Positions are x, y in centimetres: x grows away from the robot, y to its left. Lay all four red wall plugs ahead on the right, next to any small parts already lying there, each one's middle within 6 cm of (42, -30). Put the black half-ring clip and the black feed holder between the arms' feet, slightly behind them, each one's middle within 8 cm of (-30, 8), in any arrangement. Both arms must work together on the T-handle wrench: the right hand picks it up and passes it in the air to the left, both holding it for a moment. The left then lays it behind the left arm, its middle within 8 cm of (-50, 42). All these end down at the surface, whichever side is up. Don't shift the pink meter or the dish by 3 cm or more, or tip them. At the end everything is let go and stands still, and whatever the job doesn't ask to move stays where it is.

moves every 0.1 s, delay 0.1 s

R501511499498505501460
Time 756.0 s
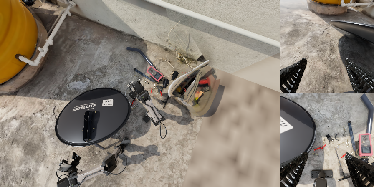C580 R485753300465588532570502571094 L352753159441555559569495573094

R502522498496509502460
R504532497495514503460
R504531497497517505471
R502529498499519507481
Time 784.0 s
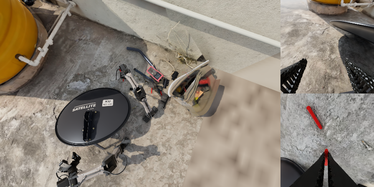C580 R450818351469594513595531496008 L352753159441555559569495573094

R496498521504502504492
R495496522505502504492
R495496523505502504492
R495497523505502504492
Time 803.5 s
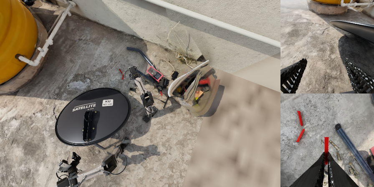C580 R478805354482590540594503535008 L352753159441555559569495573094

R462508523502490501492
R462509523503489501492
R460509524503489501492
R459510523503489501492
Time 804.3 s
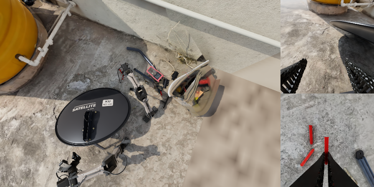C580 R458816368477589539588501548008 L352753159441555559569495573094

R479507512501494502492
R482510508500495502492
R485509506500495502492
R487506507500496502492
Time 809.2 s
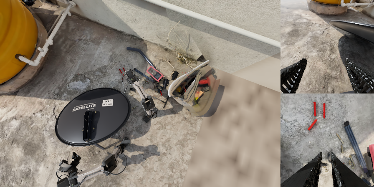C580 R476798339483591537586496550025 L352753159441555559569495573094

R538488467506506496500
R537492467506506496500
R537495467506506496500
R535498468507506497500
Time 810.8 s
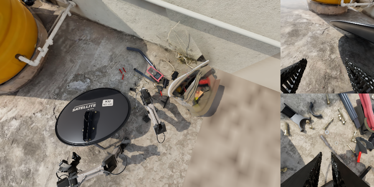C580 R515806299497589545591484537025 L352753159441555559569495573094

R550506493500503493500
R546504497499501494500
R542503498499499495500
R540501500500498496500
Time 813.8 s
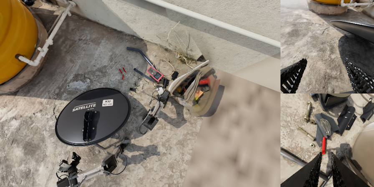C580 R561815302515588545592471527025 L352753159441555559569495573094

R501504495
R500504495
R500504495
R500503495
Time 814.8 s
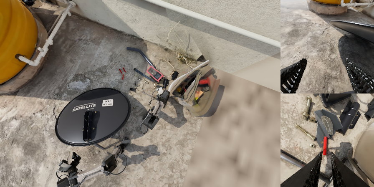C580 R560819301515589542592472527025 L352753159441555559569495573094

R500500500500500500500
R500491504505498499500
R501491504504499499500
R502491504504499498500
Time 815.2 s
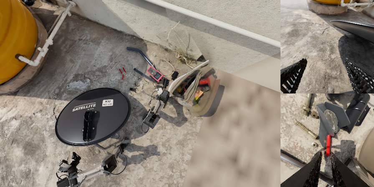C580 R559822300513592538593475528025 L352753159441555559569495573094

R502493503503500499500
R501498501501500499500
R501500499500501500500
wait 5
R502501500500501498500
R502503500500502497500
R503505500500502495500
R504504501501503494500
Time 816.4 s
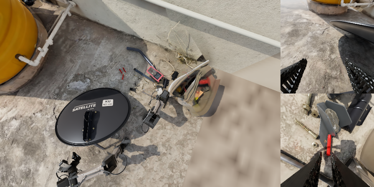C580 R559823299513592538593476527025 L352753159441555559569495573094

R505502504502503492500
R505501505502503492500
R505502505502503491500
R503504502501503492500
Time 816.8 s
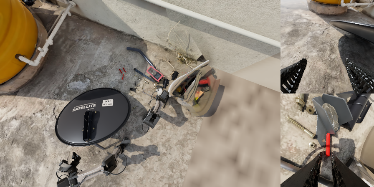C580 R561824299518590539593471524025 L352753159441555559569495573094

R501504500500502494500
R500500500500500500500
R500500500
hold
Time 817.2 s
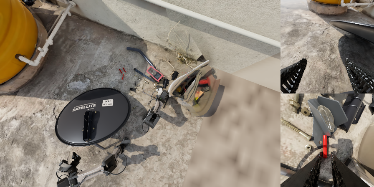C580 R562824300521589541592468521025 L352753159441555559569495573094

R497500499
R497500500
R498500500499499499500
R499500500500500500500
R500500500
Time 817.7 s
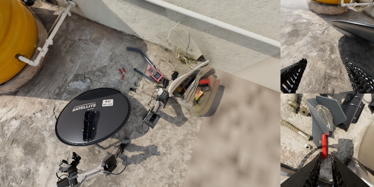C580 R563824300520589542593469520025 L352753159441555559569495573094

hold
R498500501
R498500501
R498500501
R498500501
R498500501
R498500501
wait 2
R498503499
R497505499
R497506499
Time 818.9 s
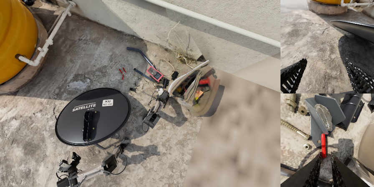C580 R563824300521588542593469520025 L352753159441555559569495573094

R497506498
R497506496
R497506495
R497506495
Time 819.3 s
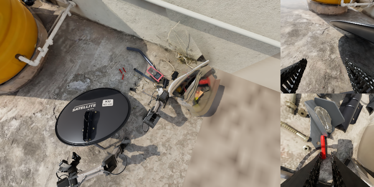C580 R563824301521588543593468520025 L352753159441555559569495573094

R497506495
R497506495
R497506495
R497506495
R496506494
R496506494
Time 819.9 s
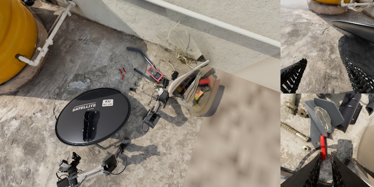C580 R563824301521588543592468520025 L352753159441555559569495573094

R496506494
R496506494
R496506494
R496506494497497500492
R496506494496493498492
R497505494496494498495
R497505495496495498500
R497505494497497499482
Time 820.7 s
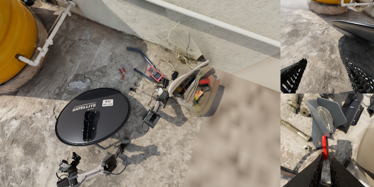C580 R563825301521588543591467524017 L352753159441555559569495573094

R497505495497498500482
R498504495497499500490
R498504495498500500491
R497504495498500501491
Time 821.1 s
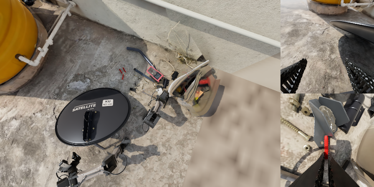C580 R563825301521588543590466526010 L352753159441555559569495573094

R497504495
R497504495
R498504495
R498504495
R498504495
R498504495
R498504494
R498504495
R498504495
R497504495
R498504495
R498504495
R497504495
R494494492
R491484489
R487475490
R487467496
R484460513501499500491
R482453527502499500491
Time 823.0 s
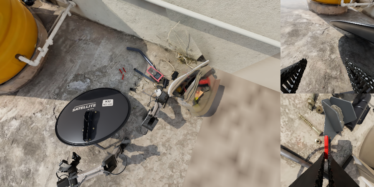C580 R557822297517590539590470530010 L352753159441555559569495573094

R476451537504499501491
R473454538503501502491
R472461533502503503491
R474464529502504503491
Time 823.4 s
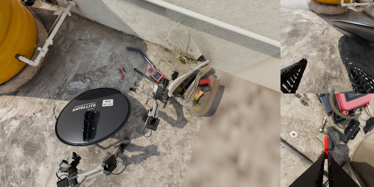C580 R548810308513590541588471537010 L352753159441555559569495573094

R476465526503504502491
R474467526503504502491
R471468528503503502491
R470470528503503503491
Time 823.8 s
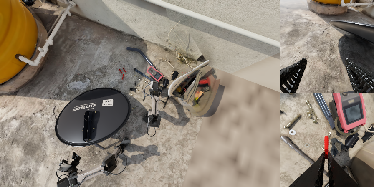C580 R537804315509592539588474540010 L352753159441555559569495573094

R469472528504503503491
R468475527504503503491
R467476528504503504491
R466480528503503504491
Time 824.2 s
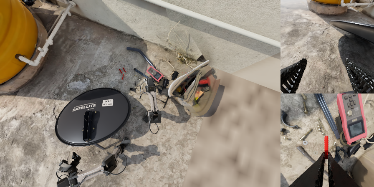C580 R525801322505592538587477543010 L352753159441555559569495573094

R465483529503503505491
R463485528502502505491
R462488527502502506491
R461490527503502506491
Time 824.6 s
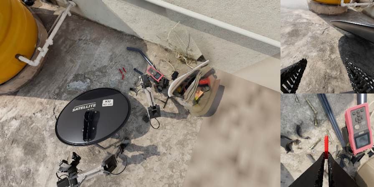C580 R513801329501594535587482546010 L352753159441555559569495573094

R460492527503501507491
R459494527503501507491
R457494528503500508491
R455495528503500509491
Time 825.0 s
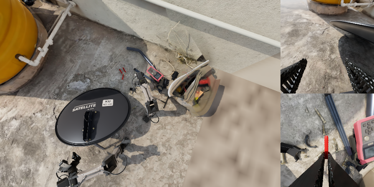C580 R502804335499595532587485548010 L352753159441555559569495573094

R453496528504500510491
R452496528504500510491
R451497528504500511491
R450497529505499511491
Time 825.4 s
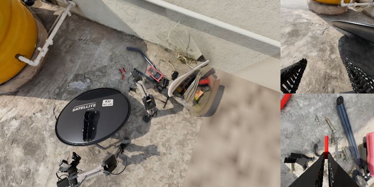C580 R490809339495596528586490550010 L352753159441555559569495573094

R450498529505499512491
R449499528505499511491
R448500528504499511491
R447500527504499511491
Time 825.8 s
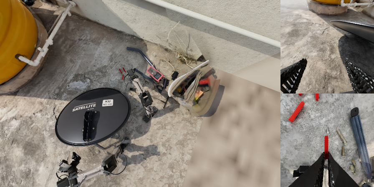C580 R478815343490596526585495553010 L352753159441555559569495573094

R460495522505500510491
R466496521505501510491
R470496522505501509491
R470497524505501509491
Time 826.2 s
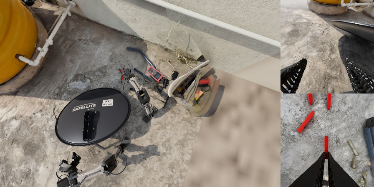C580 R469819346486596525584498554010 L352753159441555559569495573094

R472499523505501508491
R476497522505501507491
R479495522506501507491
R482491520506501507491
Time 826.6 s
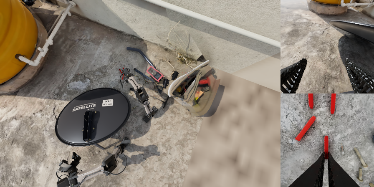C580 R465824349485596524584500554010 L352753159441555559569495573094

R483490519506501507491
R482492519506501507491
R482494520505501506491
R482494519505501506491
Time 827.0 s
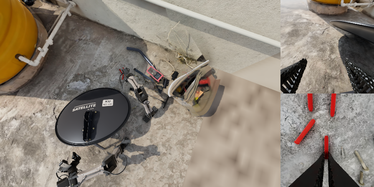C580 R465825350485596525584500554010 L352753159441555559569495573094

R483497519505500506491
R483499518505500506491
R484499517505500506491
R484499517505500506491
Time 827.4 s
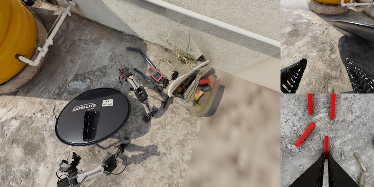C580 R464825351485596525584500554010 L352753159441555559569495573094

R484499517505500506491
R484499517505500506491
R484499516505500506491
R484499516505500506491
R484499516505500506491
R484499516505500506491
R484499516505500506491
R484499516505500506491
R486499515505500506491
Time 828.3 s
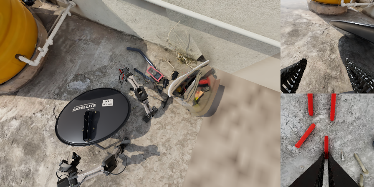C580 R463825352484595525584500554010 L352753159441555559569495573094

R486499514504500505491
R487499513504501505491
R487499513504500505491
R488499512504500505491
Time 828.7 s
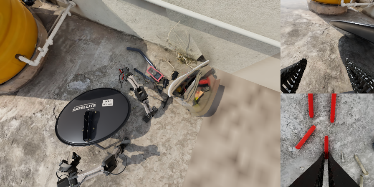C580 R463825352484595525584500554010 L352753159441555559569495573094

R488499512504500505491
R488499512504500505491
R488499512504500505491
R488499512504500505491
R489499511504500505491
R490499510503501504491
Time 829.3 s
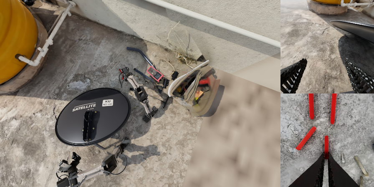C580 R462825353483595526584500554010 L352753159441555559569495573094

R490499509503501504491
R491499508503501504491
R492499507503500503491
R492499508503500503491
